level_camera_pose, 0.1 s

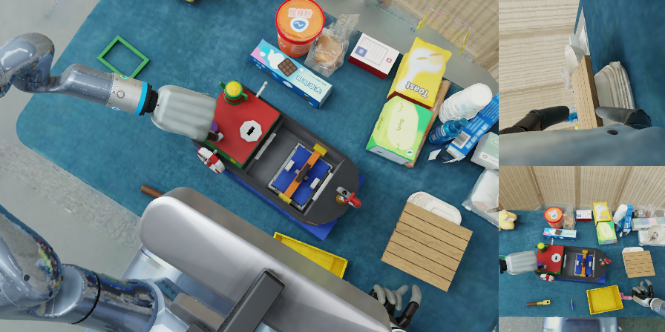R 351 986 -102, 79 21 57, -22 97 -6, 32, tips -15 101 118, -28 130 135, -31 81 85, -49 78 81, -63 79 64. L -110 843 223, -8 99 -11, 93 3 -36, 35, tips 18 96 121, 36 128 135, 29 80 71, 47 78 67, 63 84 55. Camera 1083, 0 99 17, 100 0 0
R588746224579521557478597494032t500500500i500500500m500500500r500500500l500500500 L472711306492599489593503464035t500500500i500500500m500500500r500500500l500500500

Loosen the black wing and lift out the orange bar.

R588744225581525554473596496039t500500499i500499500 L479711304492599490592504462041
